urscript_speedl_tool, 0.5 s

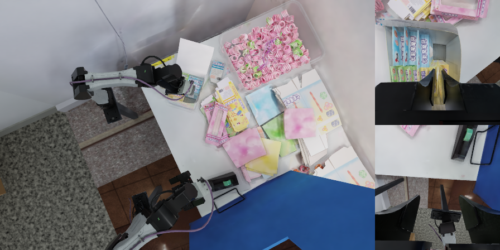R -4 1012 -196, 44 87 24, 49 0 -87, 86. L -29 1092 230, 65 74 -19, -26 -2 -96, 13. Camera 1284, 0 100 7, 100 0 0

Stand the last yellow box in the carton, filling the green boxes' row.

speedl(in_tool([0.000, 0.000, 0.000, 0.00, 0.00, 0.00]), a=5) # right
rq_move(0) # right
speedl(in_tool([0.039, -0.030, -0.109, 0.16, 0.31, -0.08]), a=5) # left
rq_move(216) # left
